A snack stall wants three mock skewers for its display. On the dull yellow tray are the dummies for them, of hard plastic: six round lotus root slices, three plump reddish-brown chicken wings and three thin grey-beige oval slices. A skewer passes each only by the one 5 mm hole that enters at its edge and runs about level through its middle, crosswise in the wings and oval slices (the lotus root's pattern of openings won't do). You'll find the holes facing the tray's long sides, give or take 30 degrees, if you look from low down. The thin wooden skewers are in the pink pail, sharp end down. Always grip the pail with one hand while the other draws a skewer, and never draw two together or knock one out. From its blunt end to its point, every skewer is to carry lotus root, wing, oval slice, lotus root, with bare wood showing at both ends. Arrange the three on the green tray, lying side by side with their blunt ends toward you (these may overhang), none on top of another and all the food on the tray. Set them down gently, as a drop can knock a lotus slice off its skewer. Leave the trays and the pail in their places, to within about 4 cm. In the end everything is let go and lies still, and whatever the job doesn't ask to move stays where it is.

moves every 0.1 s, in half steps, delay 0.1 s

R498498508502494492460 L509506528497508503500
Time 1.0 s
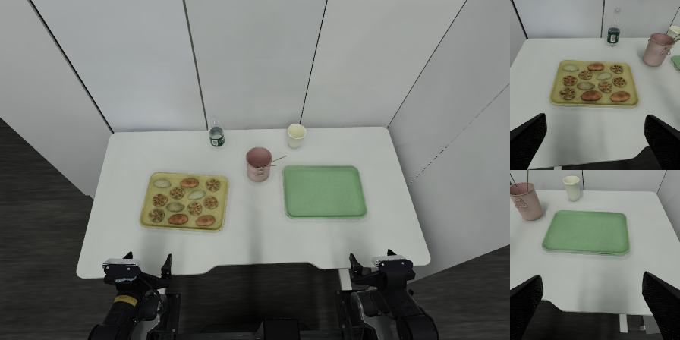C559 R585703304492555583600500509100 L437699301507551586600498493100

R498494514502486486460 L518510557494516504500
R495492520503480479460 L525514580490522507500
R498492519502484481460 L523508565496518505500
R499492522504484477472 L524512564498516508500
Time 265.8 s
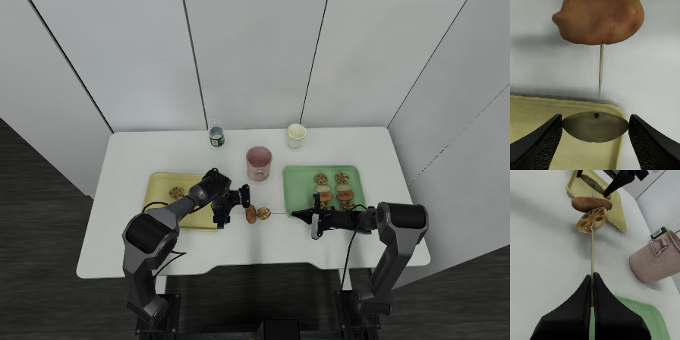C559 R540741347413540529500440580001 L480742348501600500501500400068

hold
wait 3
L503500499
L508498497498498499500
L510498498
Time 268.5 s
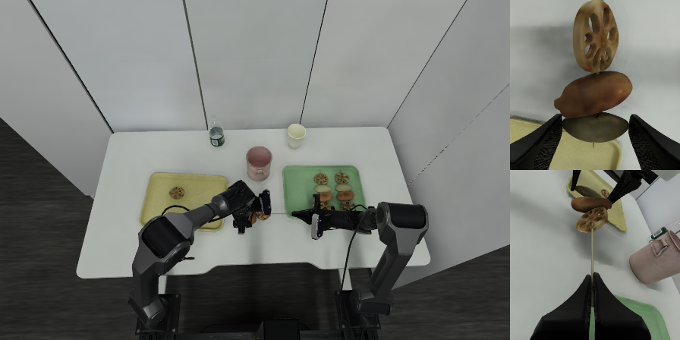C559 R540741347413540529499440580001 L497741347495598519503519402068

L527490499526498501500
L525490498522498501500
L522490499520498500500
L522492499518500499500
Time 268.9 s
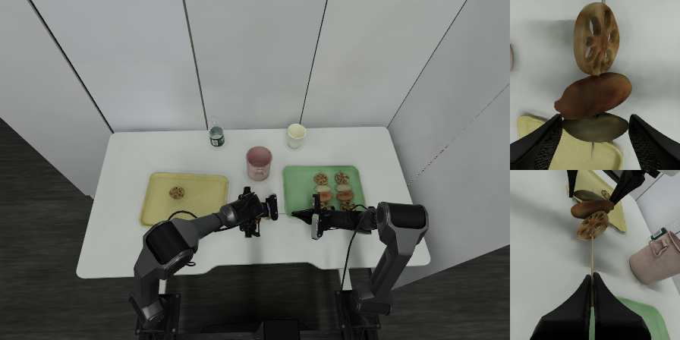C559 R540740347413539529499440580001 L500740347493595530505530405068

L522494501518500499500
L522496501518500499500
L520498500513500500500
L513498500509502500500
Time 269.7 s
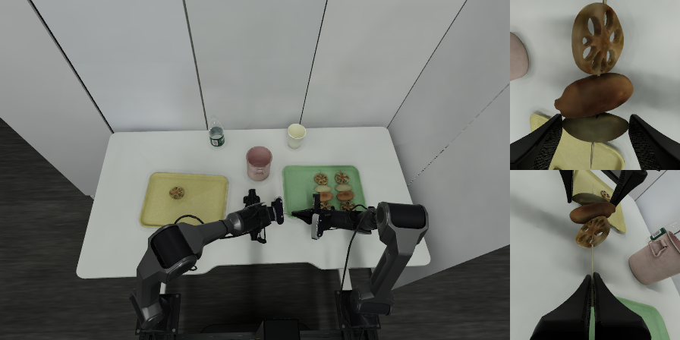C559 R540740347413539529500440580001 L503739347491592538505539408068

L506498501
L504498500
L504500500
hold
hold
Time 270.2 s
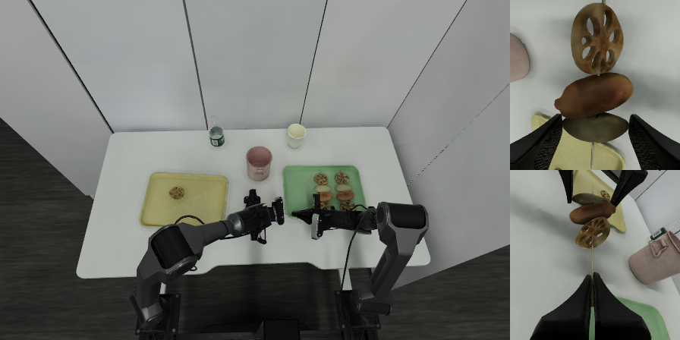C559 R540740347413539529500440580001 L504739347491592539504540408068

hold
hold
hold
L500498500500500500516
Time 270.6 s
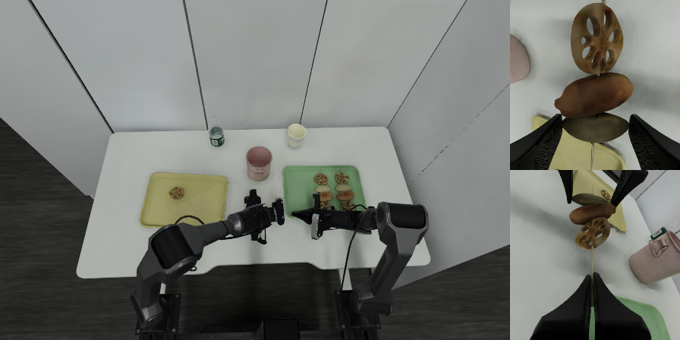C559 R540740347413539529500440580001 L504740347492592539504540408068

L500498500500500500516
L497498501500500500509
R498494499 L497498503
R496494498 L497498503
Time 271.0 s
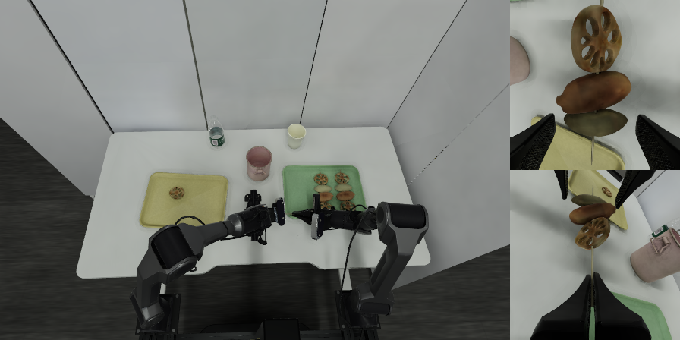C559 R540741348413541529499441580001 L504739346492592539504540408083

R498494499 L497500503
R498494499 L468480494491498500500
R498494499 L438460487481498498500
R498496499 L422456482468494498500
L419462480459490499500
L428478485466476498500
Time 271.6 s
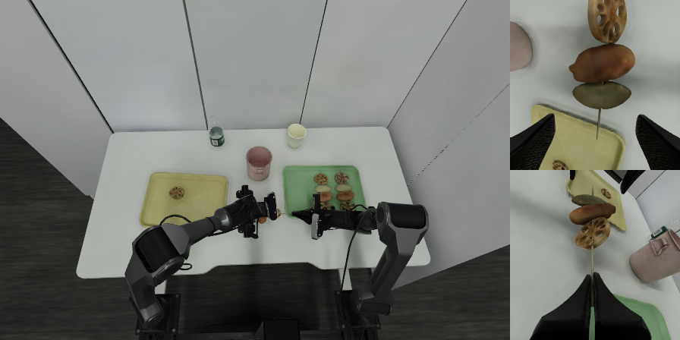C559 R540741347413540529500440580001 L495733345493596528508528404083

L440482492477466494500
L447488506485456493500
L447494515490452493500
L444500525490450493500
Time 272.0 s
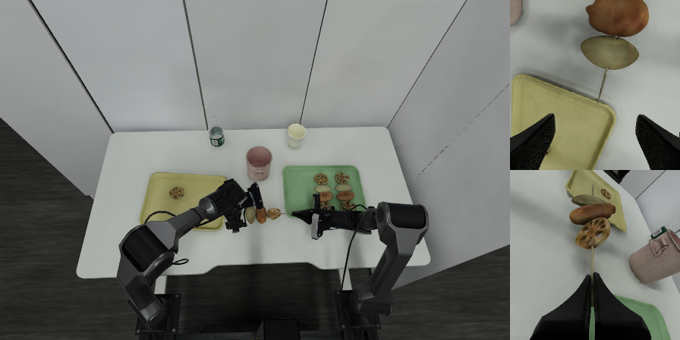C559 R540741347413540529500440580001 L485731346492598517527518406083

L441502532492450494500
L440506541492448494500
L438512544492448494500
L435522545491448496500
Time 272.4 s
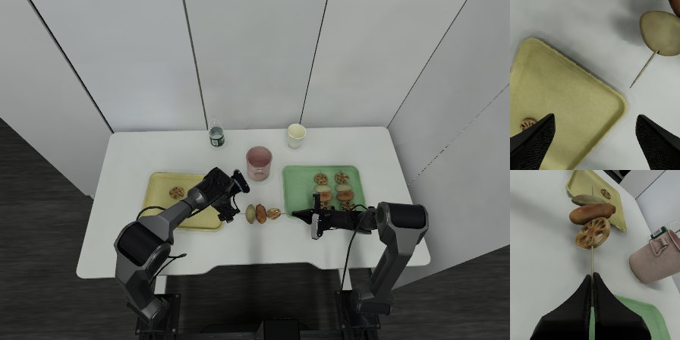C559 R540741347413540529500440580001 L475731353491599512553515416083

L433526546491450496500
L431526545492450494500
L432526544494450495500
L454520529495464496500
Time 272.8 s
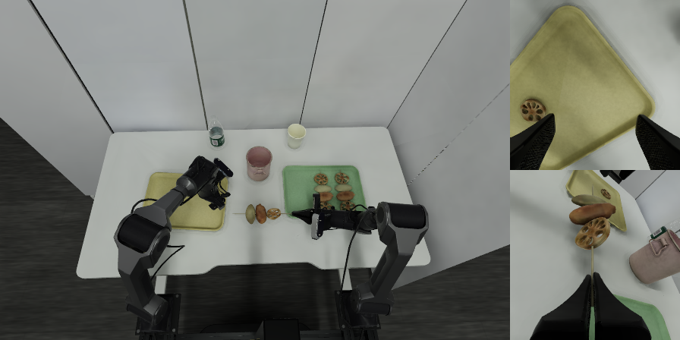C559 R540741347413540529500440580001 L462734361491599507574511434083

L454522528494464495500
L448524531494462495500
L461520524495470496500
L452522524495466496500
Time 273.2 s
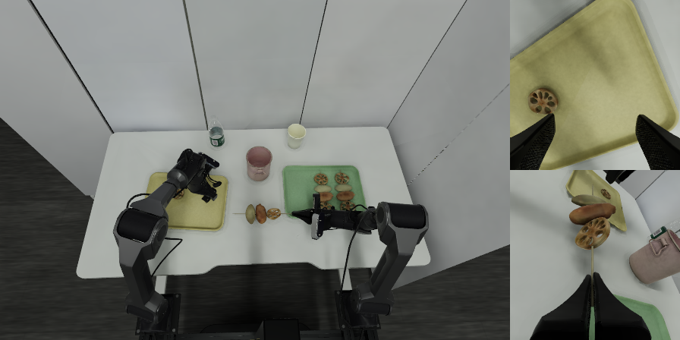C559 R540741347413540529500440580001 L454737366492600505586509449083

L448524527494462493500
L440526530495454491500
L437526528495452491500
L457520518494464493500
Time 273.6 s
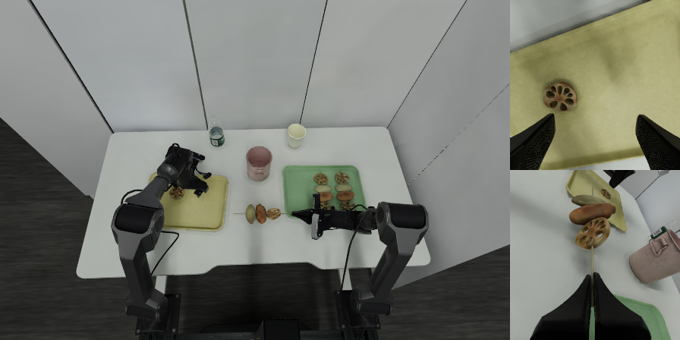C559 R540741347413540529500440580001 L444740370494600502595506469083

L467518515496468494500
L473516512496470494500
L473516512494472493500
L476514509496476494500
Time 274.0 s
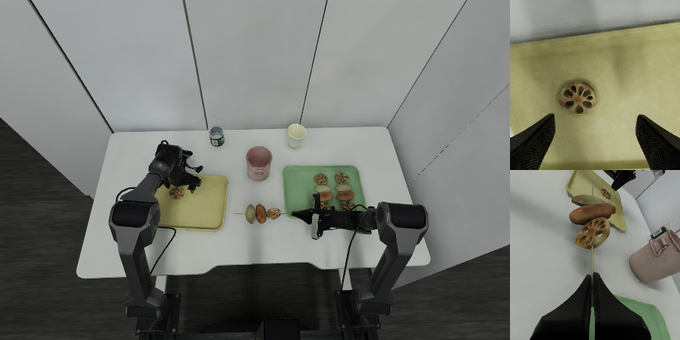C559 R540741347413540529500440580001 L439742373496600501599504484083

L480512506495478496500
L483512503495480496500
L488510503495482496500
L488510503496482494500
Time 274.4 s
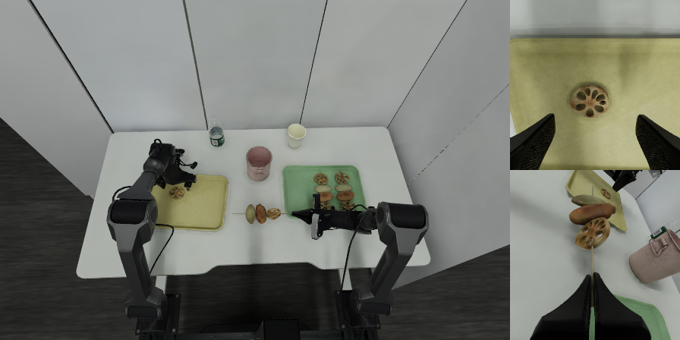C559 R540741347413540529500440580001 L435743374497600500600503494083

L488510503494482493500
L486510502496482494500
L493510501495486496500
L498508499495492498500
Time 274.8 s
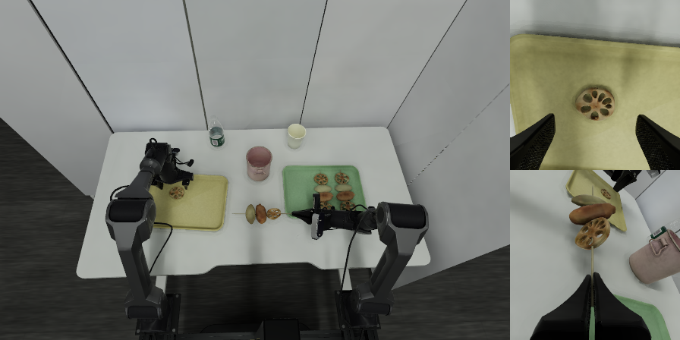C559 R540741347413540529500440580001 L432744374499600500600501503083

L500506500496496498500
L503506499
L503506499
L503506499
L503506499
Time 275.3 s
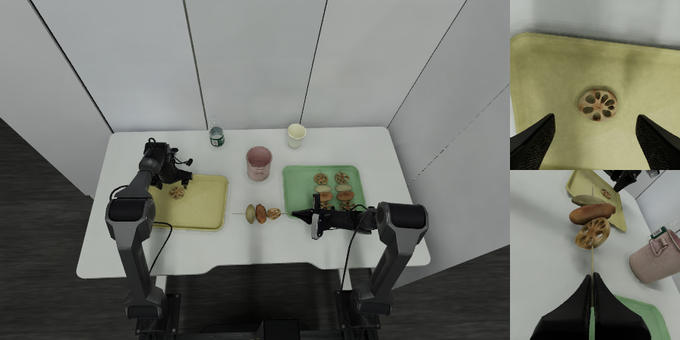C559 R540741347413540529500440580001 L432744375499600499600501504083

L501504498
hold
hold
hold
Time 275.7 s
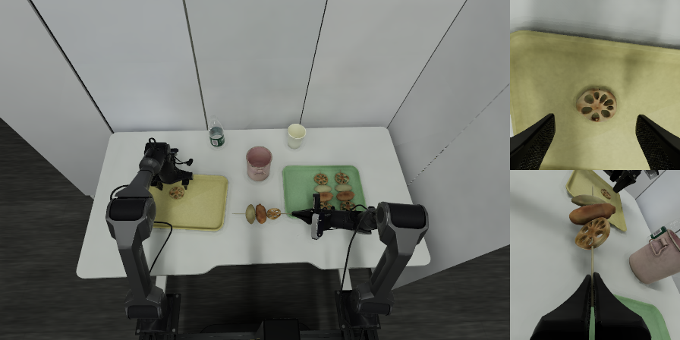C559 R540741347413540529500440580001 L433745374500600498600500504083

L501516498500500500495
L501530498500500500495
L502536496500498500495
L502538496500498500495
L501534498500500500495
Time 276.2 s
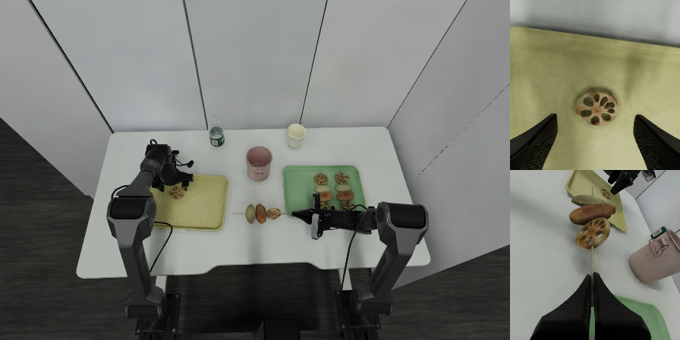C559 R540741347413540529500440580001 L433749374500600497600500505076

L501528498500500500495
L501520498500500500495
L499518497
L499520497
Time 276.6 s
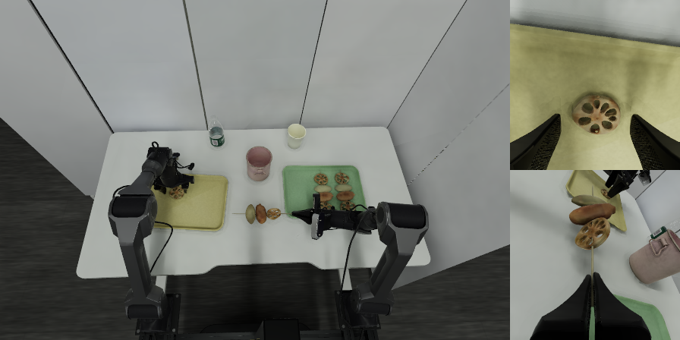C559 R540741347413540529500440580001 L433751374500600497600500505070

L500524496
L502524496
L501518498
L501512498
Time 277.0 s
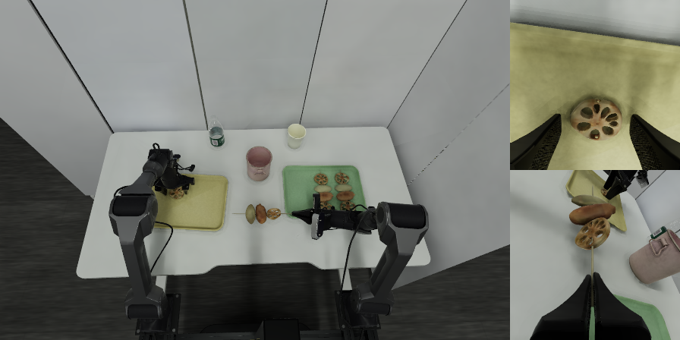C559 R540741347413540529500440580001 L433754374500600497600500505070

L499508497
L499506497
L500506496
L500506496
L501504498
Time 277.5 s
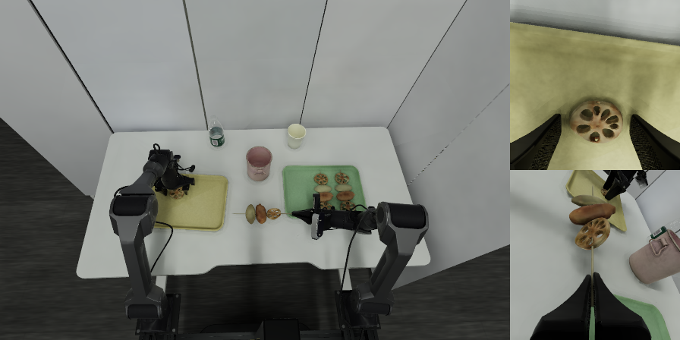C559 R540741347413540529500440580001 L433755373500600497600500505070

hold
hold
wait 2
L500500500500500500495
L500500500500500500495
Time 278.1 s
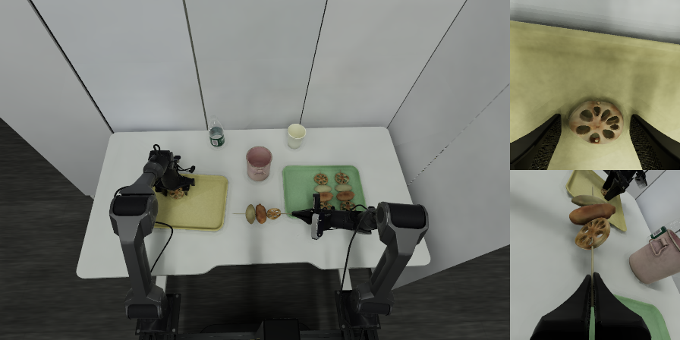C559 R540741347413540529500440580001 L433755373500600497600500505068

L500500500500500500495
L500500500500500500495
L500500500500500500495
L500500500500500500495
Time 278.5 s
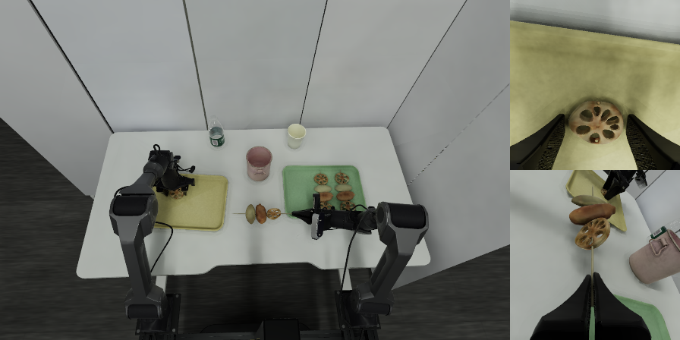C559 R540741347413540529500440580001 L433755373500600497600500505061

L500500500500500500495
L500500500500500500495
L500500500500500500495
L500500500500500500495
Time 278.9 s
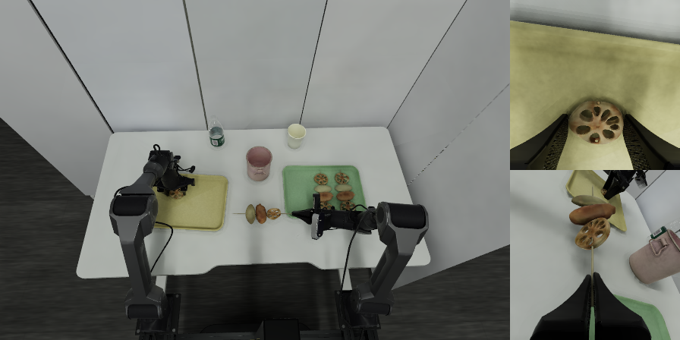C559 R540741347413540529500440580001 L433755373500600497600500505055

L500500500500500500495
L500500500500500500495
L500500500500500500495
L501464498500502500508
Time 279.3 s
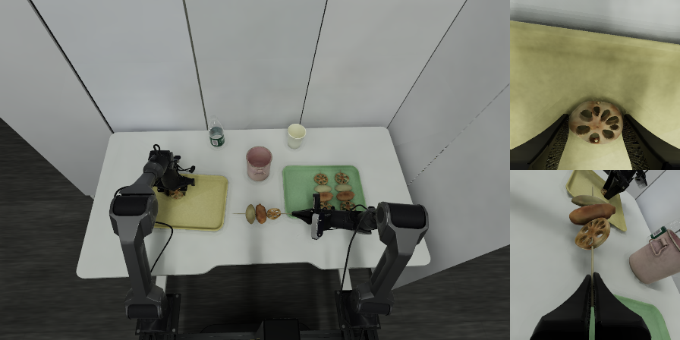C559 R540741347413540529500440580001 L433755373500600497600500505054

L503428497
L518420489502520501500
L535426481504534502500
L546448472504548502500
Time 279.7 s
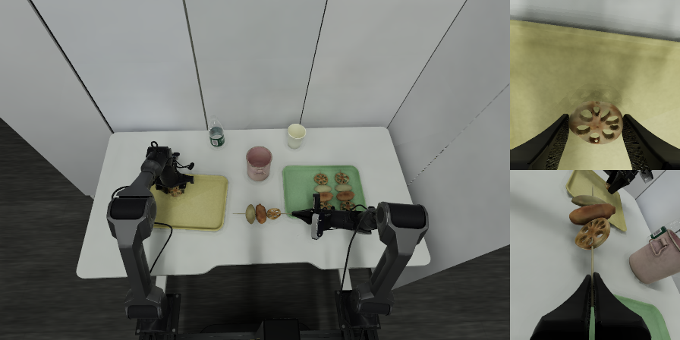C559 R540741347413540529500440580001 L435746373500600499600500500054

L547466464501552503500
L543476463499554502500
L539478467501554503500
L537478471501554503500
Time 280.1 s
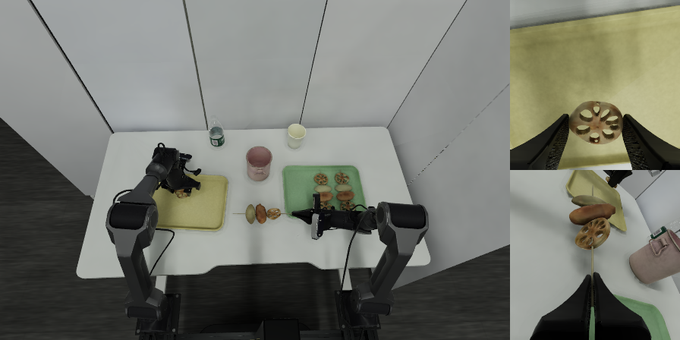C559 R540741347413540529500440580001 L442742367500600498596499473054

L535480472503554503500
L534482474503552503500
L533484476503552503500
L532484477503554503500
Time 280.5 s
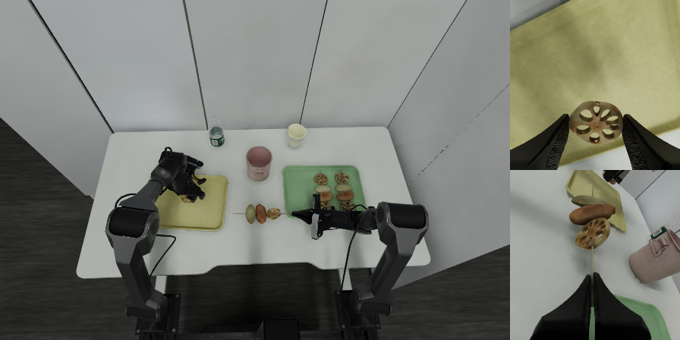C559 R540741347413540529500440580001 L448740362500600498586499448054

L531486479503554503500
L531488479503554503500
L531490479503554503500
L531492479505554502500
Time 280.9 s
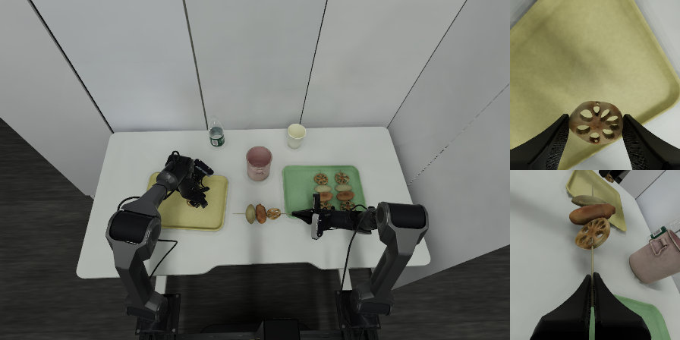C559 R540741347413540529500440580001 L454739358499600498568499427054

L533494480505554502500
L533496480505554502500
L535498481504554502500
L534502478503554503500
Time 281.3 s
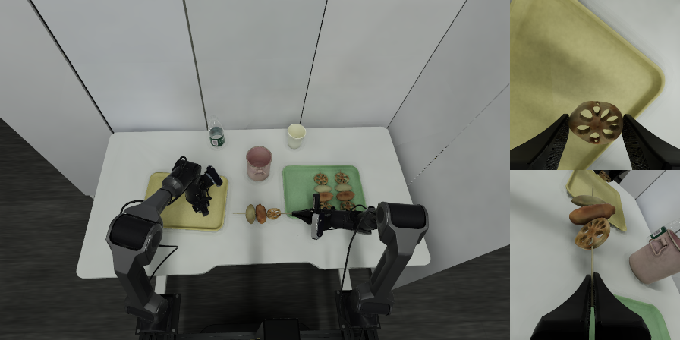C559 R540741347413540529500440580001 L459739354499600500546500411054

L534504478504554502500
L536506475505554502500
L535506476505550502500
L525502483505538502500
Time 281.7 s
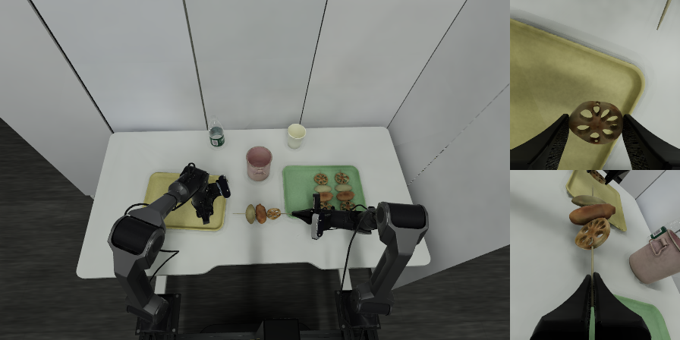C559 R540741347413540529500440580001 L465741350499600501520501402054

L524498491502526501500
L522496495502520501500
L522496495500516500500
L521496497499514502500
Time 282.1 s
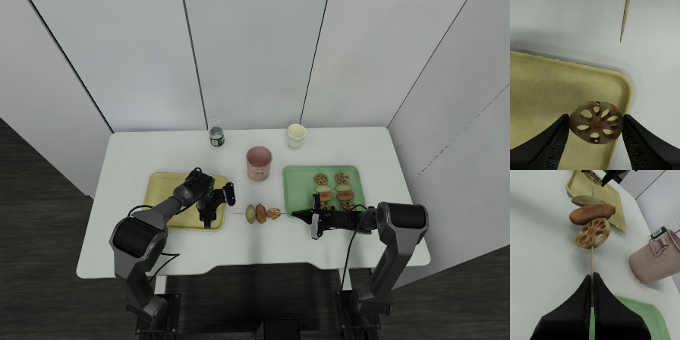C559 R540741347413540529500440580001 L469741348499600501510501400054

L521498498499514502500
L522498499497512501500
L521498498497512501500
L517498497497510501500
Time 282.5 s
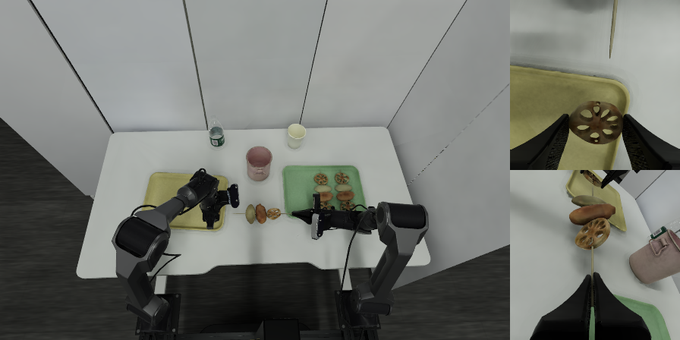C559 R540741347413540529500440580001 L471742348499600501505501400054

L512498497497508501500
L509498500497506501500
L506496501
L504496500
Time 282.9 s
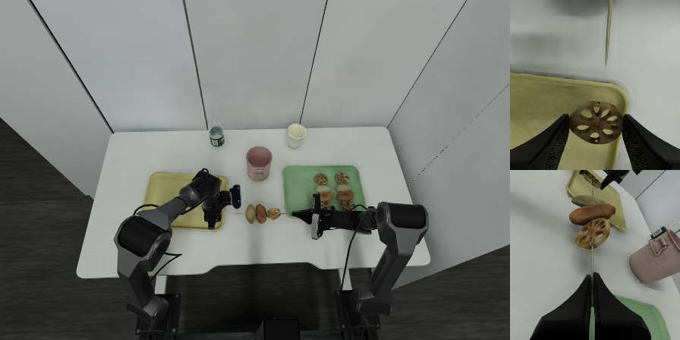C559 R540741347413540529500440580001 L472742348499600501503501400054

L505496498
L505496498
L504498500
hold
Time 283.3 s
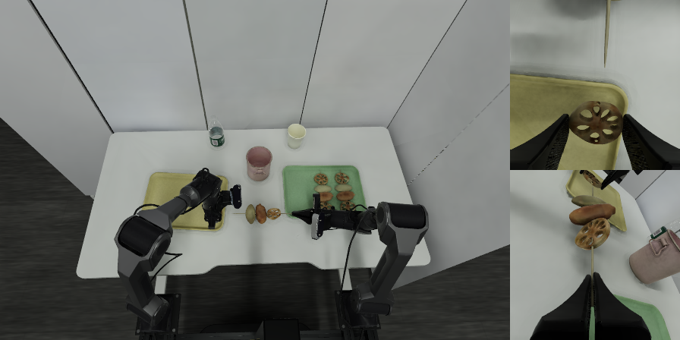C559 R540741347413540529500440580001 L473741348499600500502500400054

hold
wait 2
L505494498503502499500
L511488494507502499500
L515488496504502500500
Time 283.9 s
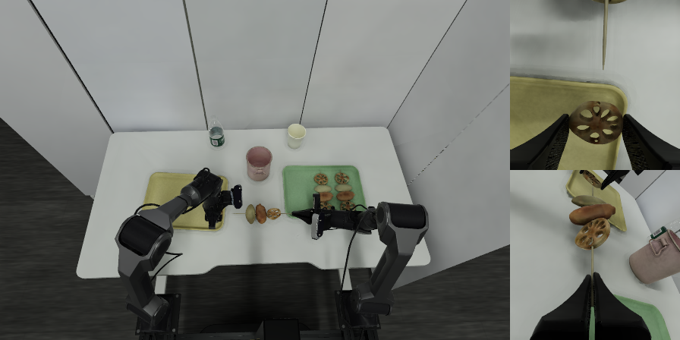C559 R540741347413540529500440580001 L474741347499600500500500400054

L516490499
L509494500500498500500
L507494503
L508496502
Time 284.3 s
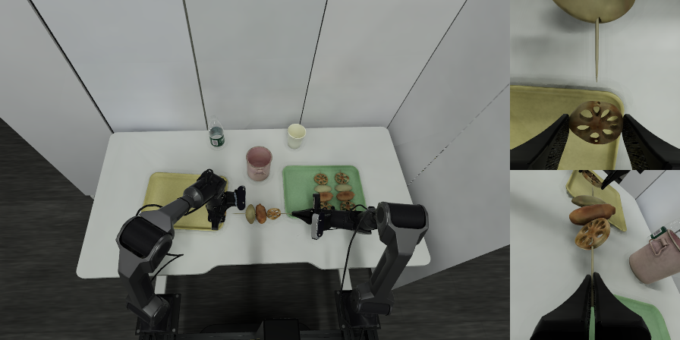C559 R540741347413540529500440580001 L476740347500600501499501400054

L506498501
hold
hold
hold
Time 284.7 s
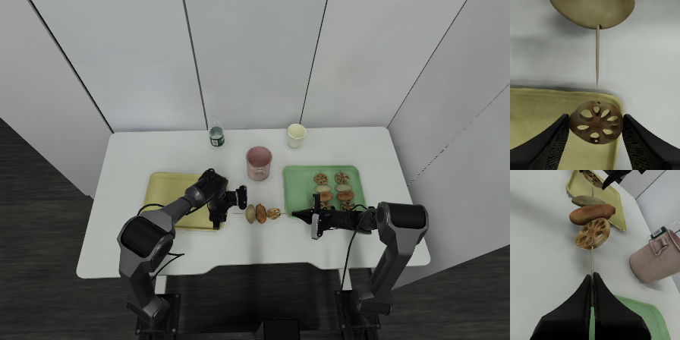C559 R540741347413540529500440580001 L477740347499600501499501400054

hold
L504500502498498499500
L508500502
L511502501
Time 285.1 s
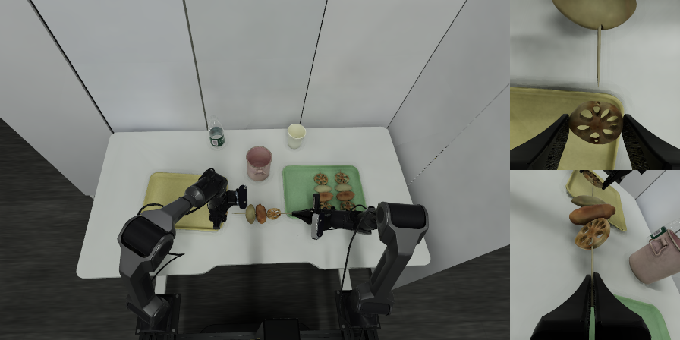C559 R540741347413540529500440580001 L478740347499600500500500400054

L511502501497500501500
L511500501
L509500500
L510500498496500498500
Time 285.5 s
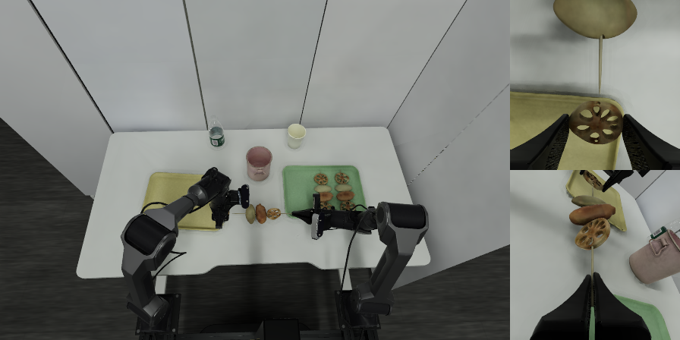C559 R540741347413540529500440580001 L479740347499600499500499400054

L509500500
L509500500
L509500500497500501500
L510500498
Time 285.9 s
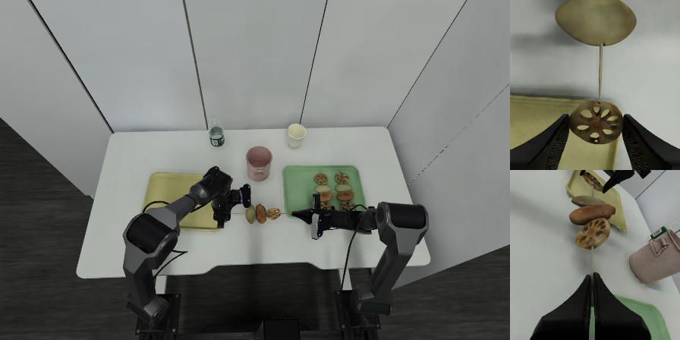C559 R540741347413540529500440580001 L481740347499600498500498400054

L512500499496500500500
L512500499
L513500500
L518500499
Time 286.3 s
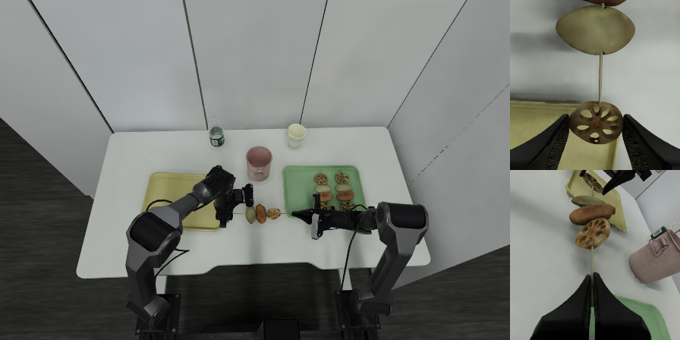C559 R540741347413540529500440580001 L483740347499600496500496400054

L521498498
L527498499513500500500
L530498501524498500500
L532498502533500500500
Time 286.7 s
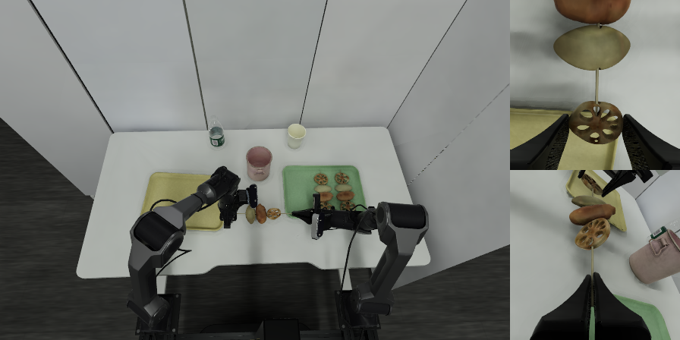C559 R540741347413540529500440580001 L487740347499600499500499400054

L533496504538500500500
L535490501539498502500
L534486498538496504500
L528484497532496506500
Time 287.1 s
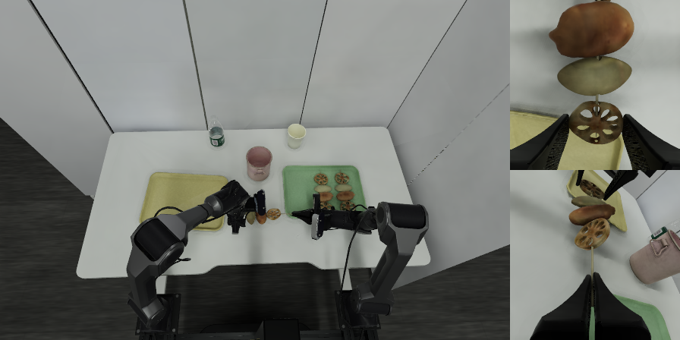C559 R540741347413540529499440580001 L493740346496598519501519402054

L521486497526496505500
L519486498523498504500
L517488497519498502500
L518488495519500502500
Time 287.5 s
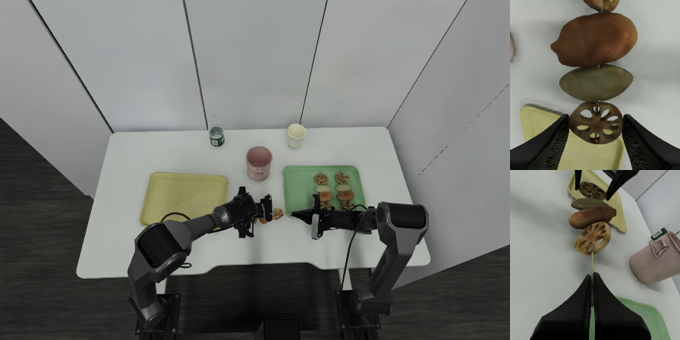C559 R540740347413539529499440580001 L496738346491595531502531405054

L518488495519500502500
L518488495518500504500
L512492497512500503500
L505494498506500501500
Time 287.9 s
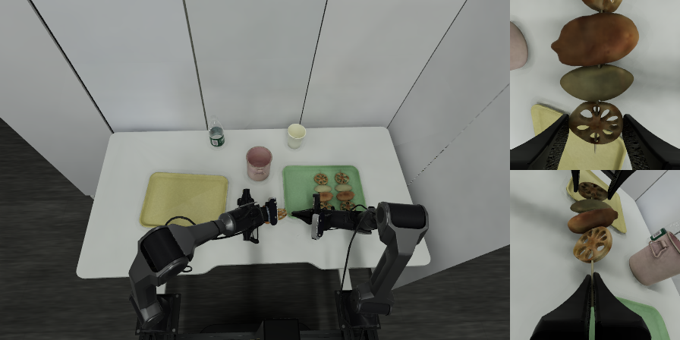C559 R540740347412539529500440580001 L499737345490592539502539408054

hold
hold
hold
hold
hold
